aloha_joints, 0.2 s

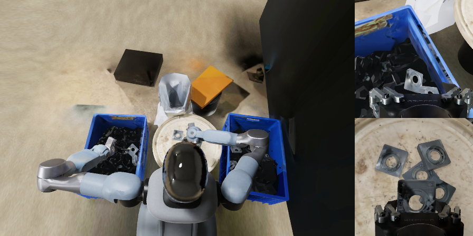R joints 9 57 -72 101 135 -19 65, 425 -70 102, 20 3 -98, 16 -99 0, 77. L joints -11 -7 91 -96 -74 9 3, 386 414 70, 45 -21 -87, -42 -91 0, 96. Camera -129 30 1471, 48 0 -87, 3 -100 2
[-0.189, -0.127, 1.595, -1.683, -1.300, 0.153, 0.047, 0.93, 0.162, 0.987, -1.259, 1.765, 2.359, -0.327, 1.136, 0.74]

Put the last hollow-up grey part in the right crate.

[-0.189, -0.127, 1.595, -1.683, -1.300, 0.153, 0.047, 0.94, 0.194, 0.885, -1.263, 1.855, 2.333, -0.360, 1.114, 0.34]
